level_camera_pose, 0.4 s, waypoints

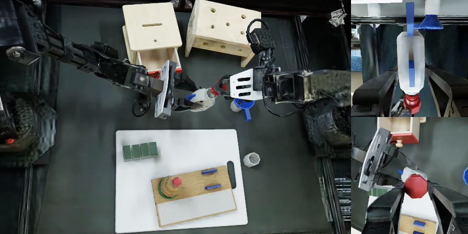R 225 639 309, -41 83 38, 90 32 29, 31. L 189 725 309, 95 29 -11, 10 5 99, 33. Camera 863, 16 93 33, 99 -17 0
R556660327459583538590532529031 L547681327595529489510505599033

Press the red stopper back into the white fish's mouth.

R556662327459583538590532529020 L547681327595529489510505599021
